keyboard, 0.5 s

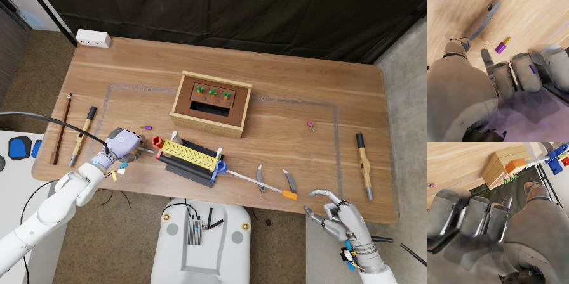R 283 675 2, -78 51 37, -42 2 -91, 30, tips -63 -140 230, -59 -179 231, -30 -142 132, -10 -145 128, 10 -152 121. L -286 826 203, -8 99 12, 19 -10 98, 23, tips -54 156 214, -53 188 216, -24 158 120, -4 160 116, 15 166 107. Camera 882, 0 96 27, 100 0 0

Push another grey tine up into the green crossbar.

R> z3 L> a2 f30 w5 z2
